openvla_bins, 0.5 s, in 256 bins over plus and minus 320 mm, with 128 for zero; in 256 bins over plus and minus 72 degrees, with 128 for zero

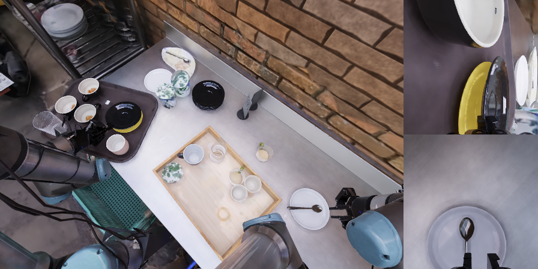R 419 245 584, 0 40 92, -2 92 -40, 19. L -388 -35 790, 49 -42 76, 31 -73 -61, 4. Camera 766, 0 -40 -92

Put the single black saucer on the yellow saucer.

128 128 128 128 128 128 57 128 129 130 128 128 128 1
